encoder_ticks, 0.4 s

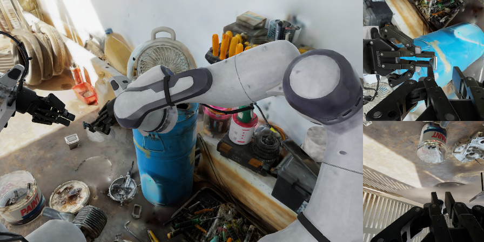R joints -22 43 67 -120 1 172 -69, 506 263 568, 10 75 -66, -99 1 -14, 15. L joints 58 7 -29 -120 -42 101 49, 497 334 608, 9 -75 -66, 11 66 -74, 32. Camera -110 5 1150, 74 -4 -67, -3 -100 2
1797,2533,2809,688,2064,4006,1263,15,2703,2123,1721,680,1568,3194,2609,32

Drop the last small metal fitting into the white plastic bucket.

1819,2554,2794,711,2046,3996,1265,0,2700,2119,1726,679,1566,3193,2607,31
